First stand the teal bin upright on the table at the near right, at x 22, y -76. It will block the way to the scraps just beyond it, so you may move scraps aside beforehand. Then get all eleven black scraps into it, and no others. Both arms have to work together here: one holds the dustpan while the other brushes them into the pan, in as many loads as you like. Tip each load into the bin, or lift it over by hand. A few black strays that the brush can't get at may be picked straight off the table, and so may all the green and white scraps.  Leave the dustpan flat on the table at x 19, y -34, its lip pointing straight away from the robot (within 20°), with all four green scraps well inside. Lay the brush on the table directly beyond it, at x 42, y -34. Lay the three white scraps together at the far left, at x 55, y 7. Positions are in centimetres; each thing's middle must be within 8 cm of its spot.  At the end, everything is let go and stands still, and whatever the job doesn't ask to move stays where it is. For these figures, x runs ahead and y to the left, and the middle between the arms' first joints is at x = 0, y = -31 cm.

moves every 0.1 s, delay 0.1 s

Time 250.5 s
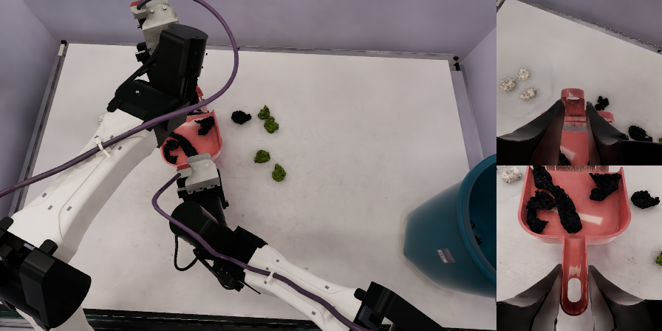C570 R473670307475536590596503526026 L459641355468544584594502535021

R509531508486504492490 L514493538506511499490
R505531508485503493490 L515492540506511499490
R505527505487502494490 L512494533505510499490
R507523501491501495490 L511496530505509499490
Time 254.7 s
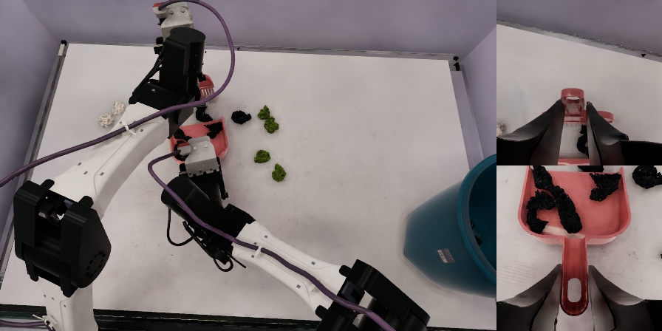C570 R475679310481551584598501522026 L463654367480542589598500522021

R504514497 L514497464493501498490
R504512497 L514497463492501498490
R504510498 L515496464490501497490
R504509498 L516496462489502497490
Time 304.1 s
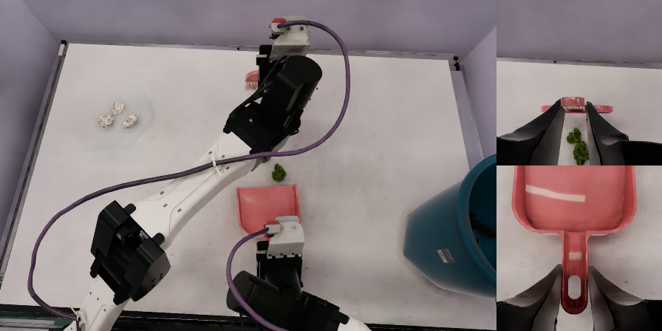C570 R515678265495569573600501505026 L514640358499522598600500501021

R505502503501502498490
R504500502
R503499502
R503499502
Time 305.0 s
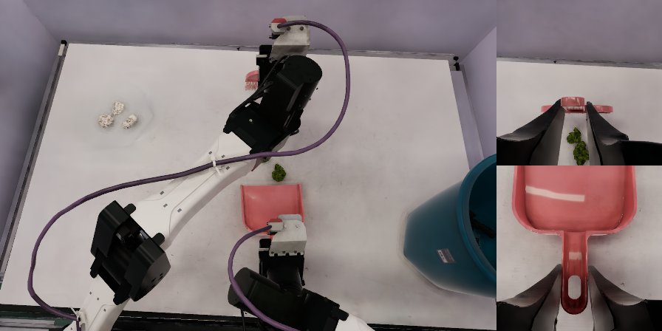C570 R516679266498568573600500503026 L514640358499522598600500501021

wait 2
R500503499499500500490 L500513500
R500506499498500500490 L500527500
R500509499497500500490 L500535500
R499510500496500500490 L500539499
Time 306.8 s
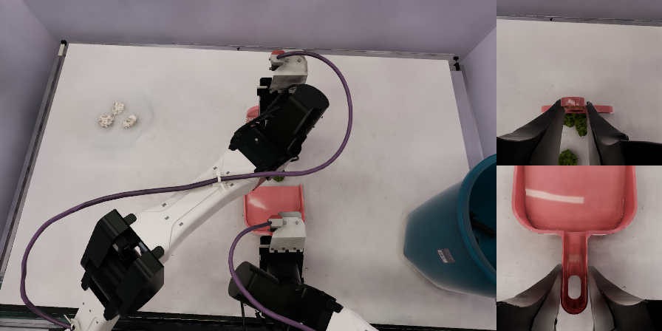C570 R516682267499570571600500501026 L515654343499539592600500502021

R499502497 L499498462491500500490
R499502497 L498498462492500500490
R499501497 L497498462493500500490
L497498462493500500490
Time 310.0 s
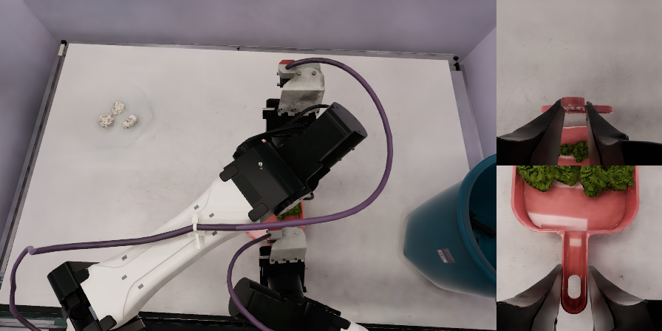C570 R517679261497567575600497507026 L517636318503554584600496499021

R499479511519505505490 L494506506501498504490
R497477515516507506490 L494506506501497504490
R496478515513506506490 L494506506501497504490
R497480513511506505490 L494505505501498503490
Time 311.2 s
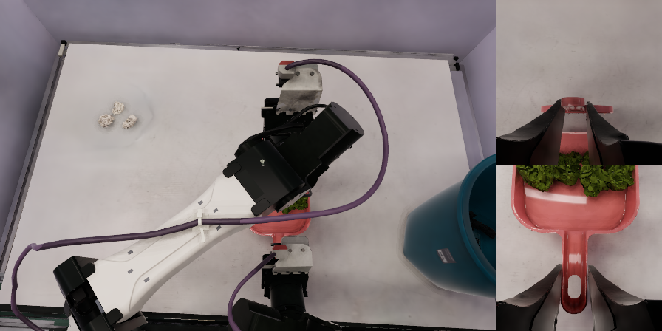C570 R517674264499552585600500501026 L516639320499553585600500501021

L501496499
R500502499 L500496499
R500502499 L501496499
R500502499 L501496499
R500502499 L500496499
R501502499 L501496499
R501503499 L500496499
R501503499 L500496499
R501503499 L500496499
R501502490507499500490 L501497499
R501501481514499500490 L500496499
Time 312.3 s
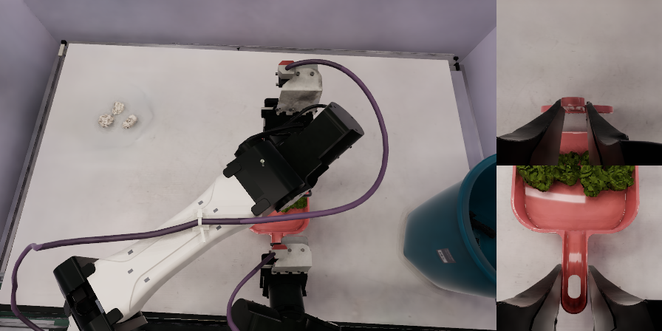C570 R516673264498551586600501502026 L516639320499553585600500501021

R503501474522500500490 L498504499495497494490
R509503475526503500490 L495511498490495488490
R514503488521506500490 L493517498485492483490
R517502499515506499490 L490525499481490481490
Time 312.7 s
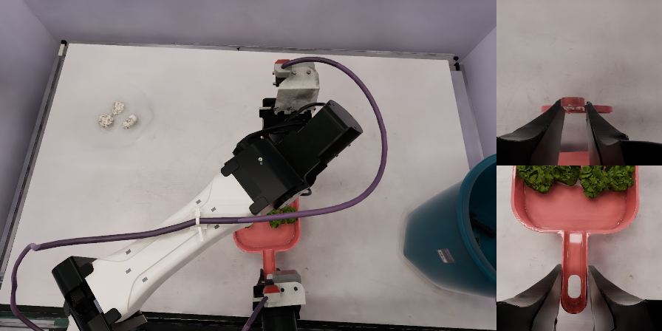C570 R511674254492536593600502508026 L515640320501557582600493504021

R519499507509506499490 L491528497479489481490
R518500508507505497490 L494532495478488480490
R513505500497505495490 L497537493477488481490
R508510493489505494490 L498542492476487482490
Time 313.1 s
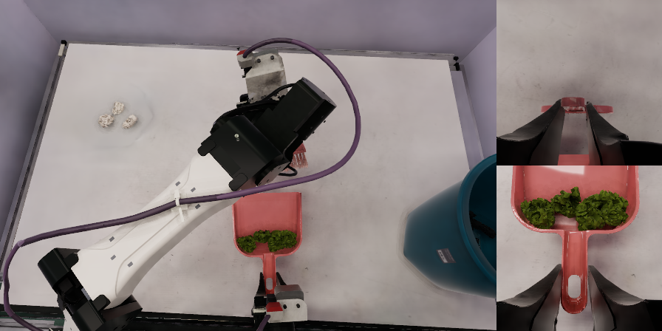C570 R512673254494531595600505504026 L511642320504569572595476518021

R500513486481505494490 L498543493475486483490
R493516481475505496490 L498545494475486484490
R496522480472504495490 L498546494474485485490
R500527481471504494490 L498547493474484485490
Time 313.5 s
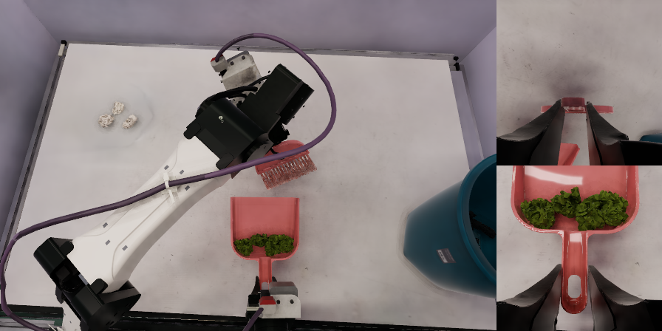C570 R508673250497545590600506500026 L508648320507580559587466535021

R505531486473503494490 L498545492474483485490
R504532489475502494490 L498543491474483486490
R504530491481501496490 L498542491474482486490
R502528492485500496490 L497543491473482487490
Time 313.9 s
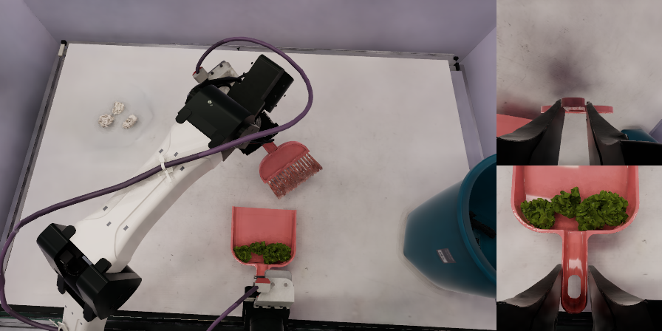C570 R509680249502561579600503495026 L506654320511588545575463555021

R501521493489499496490 L497543491473481487490
R501516495492498497490 L497541491473481488490
R503512496494498497530 L497540490473480488490
R503509497495498497530 L497540489472480488490
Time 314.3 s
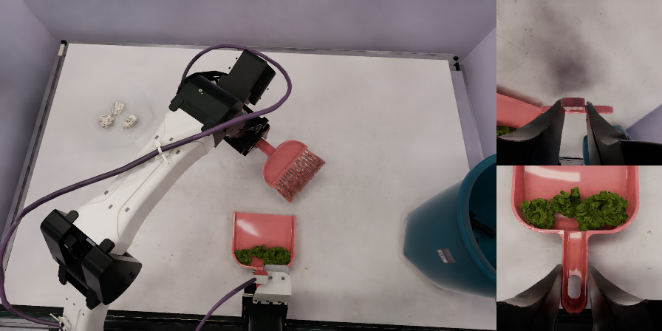C570 R508683248502565576600503495026 L504660320516594531559466573021

R504509497495499497528 L497540489472480489490
R505509497495499497500 L496542488471480489490
R505509497495499497500 L495544487470479490490
R504508497496499497500 L495545485470479491490
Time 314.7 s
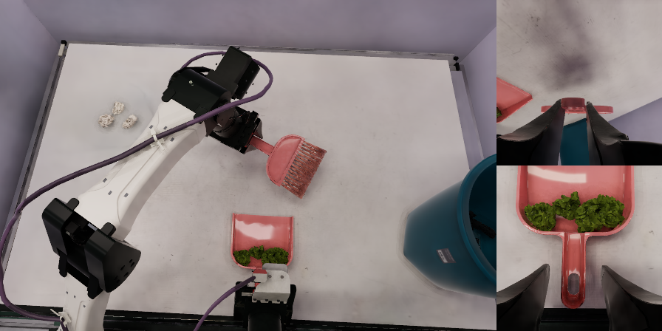C570 R508684247502567574600502495054 L503664321522596519541473587021

R504506497498499498500 L496547485471481492490
R503504498 L496550485472482493490
R502503499 L498553486476486494490
L500553488480489495490
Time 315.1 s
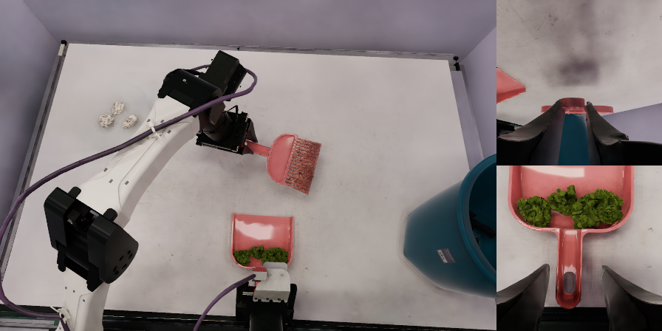C570 R509685247503568573600500496054 L501671319526596506525487596021

L502547490484493496490
L503542492487495497490
L503539493489497498490
L501538491489497499490
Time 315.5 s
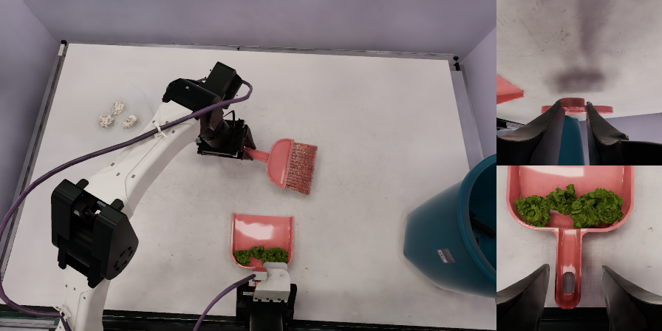C570 R509685247503568573600500496054 L501677319528596503520491598021

L500538491489498499490
L499536490489498500490
L499535489489498500490
L498535489489498500490
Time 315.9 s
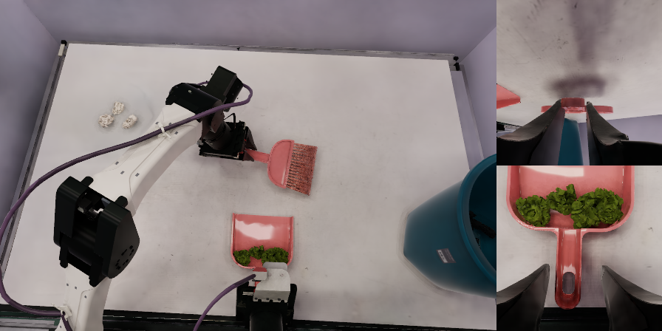C570 R509685247503568573600500496054 L502680320528596503520491598021

L498536488489498500490
L498534488489498500490
L498532488489498500490
L498529488489498500490
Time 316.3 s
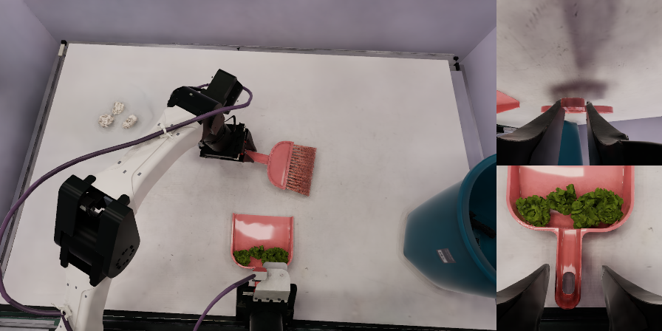C570 R509685247503568573600500496054 L502683320528596503520491598021

L498528488489498500530
L498528487489498500530
L498528487489498500528
L497526488489498501500
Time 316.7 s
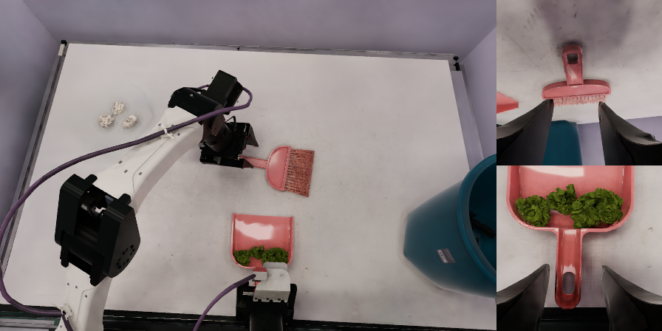C570 R509685247503568573600500496054 L502685319529596501519493598050

L497518492492499501500
L498506495496499500500
L499497498
L499493499
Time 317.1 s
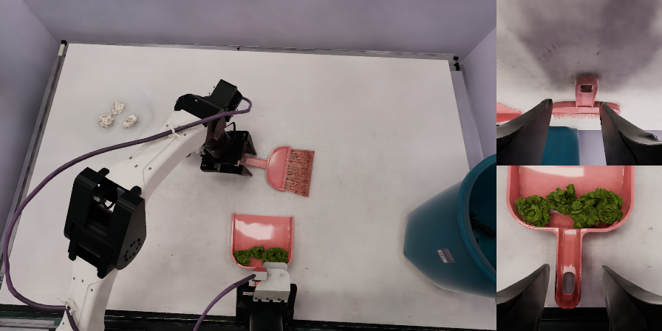C570 R509685247503568573600500496054 L501691317529596495518500598050

L499494499
L499494499
L499494499
L500494500
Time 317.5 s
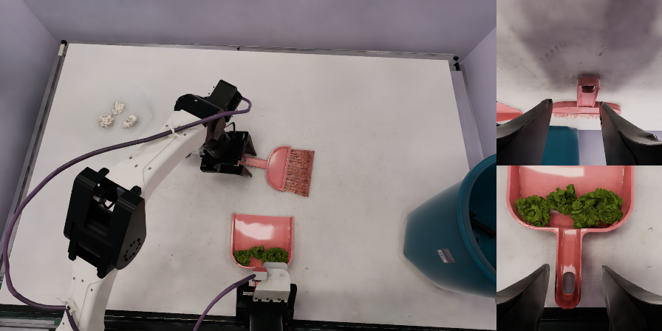C570 R509685247503568573600500496054 L501691317528596494518501598050

L500493500
L500493501
L501493502
L501493502
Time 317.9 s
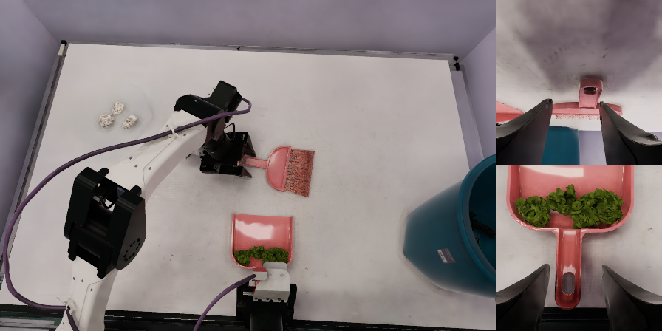C570 R509685247503568573600500496054 L501691316528596494518501598050

L501495502
L500496501
L500498501
hold
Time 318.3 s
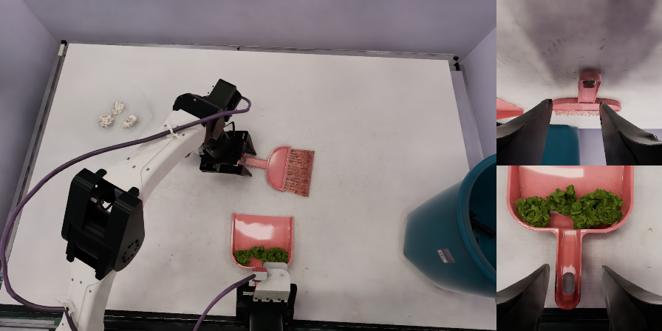C570 R509685247503568573600500496054 L501690317529596495518500598050

hold
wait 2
R499480493499500500500 L499483500501501501500
R499461486498499500500 L497465501
R494450480495497502500 L493452502505502500500
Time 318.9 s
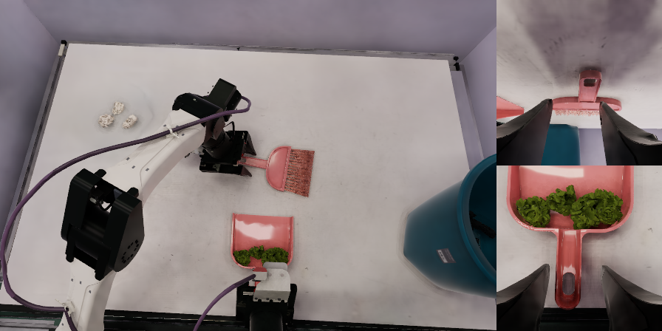C570 R509684246504568573600499496054 L501688316528596494518502598050

R490445474492494504500 L489445504508504500500
R490456472488491505500 L482453502510505500500
R492470472485489503500 L480464503510506501500
R493482472484488502500 L482476503509506502500
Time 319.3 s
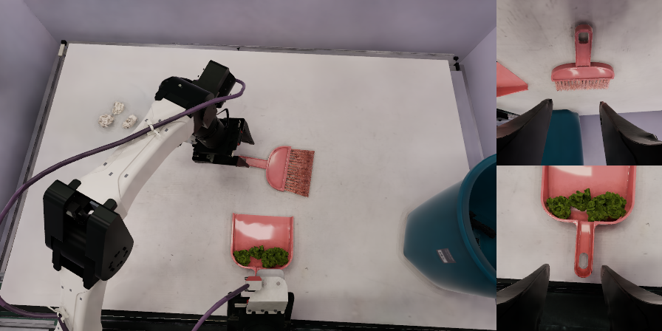C570 R504670242496571570600505501054 L498671318531595502519492598050

R494487476486490501500 L487490500505505502500
R487483472484486504500 L484494499506507503500
R481477468482482507500 L479492499509508503500
R483478472484484507500 L482492500508507503500
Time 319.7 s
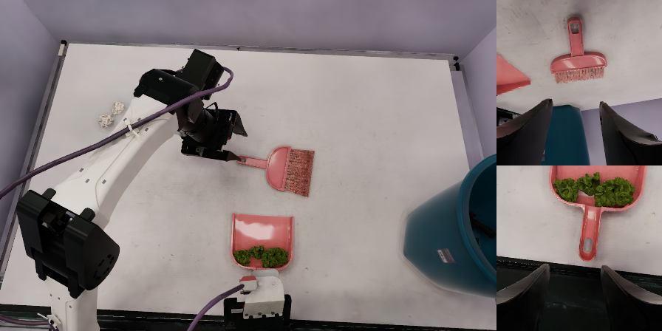C570 R503669237491578562599505509054 L493667317530595505524487596050

R487481478488488506500 L488491504508505502500
R490486484492492505500 L497495507507503501500
R492489487494494504500 L501503506504503501500
R492489489494495505500 L502506505503503501500
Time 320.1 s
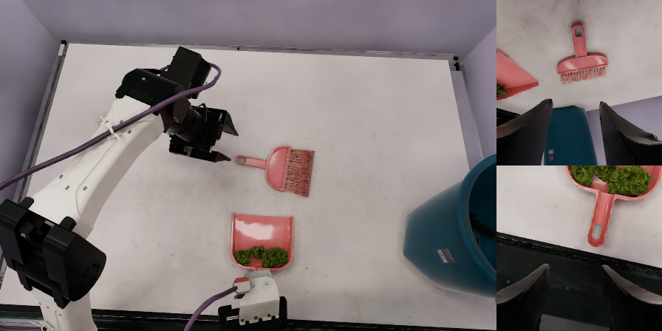C570 R501667234485581556599507515054 L490663318529595509526483595050

R492489489495496505500 L502505505503503500500
R492489491496497505500 L502505504
R494490494497498504500 L502505503
R496495496498498502500 L501504501
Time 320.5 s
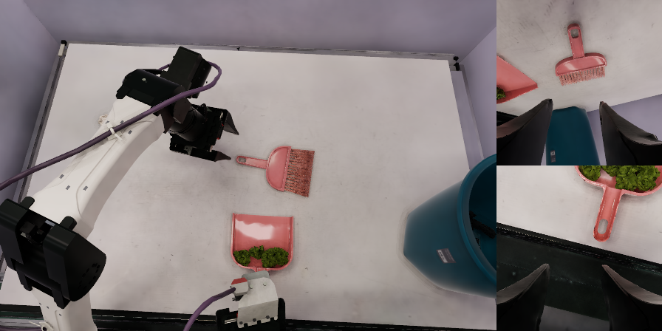C570 R499664232481583553598512518054 L490664319530595511528480594050

R499499498 L501503501
L500503500
L500503500
L500503499
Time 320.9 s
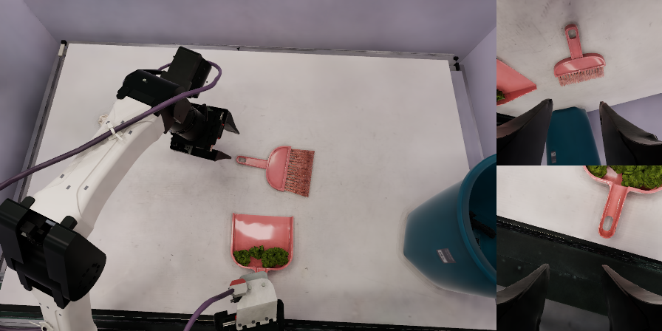C570 R499664232479583551597512519054 L490664319530595511528480594050

L500503499
L500503499
L499503499
L500503499
L500502499
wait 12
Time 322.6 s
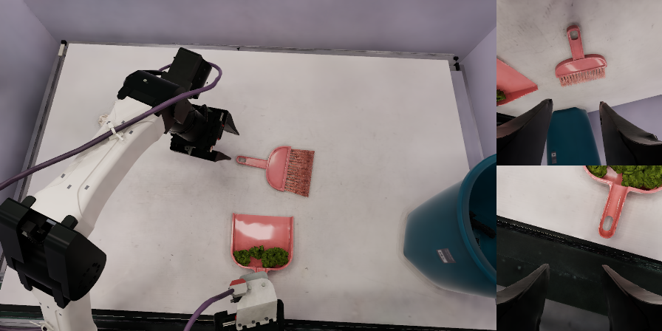C570 R499664232479583551597512519054 L490664319530595511528480594050

done
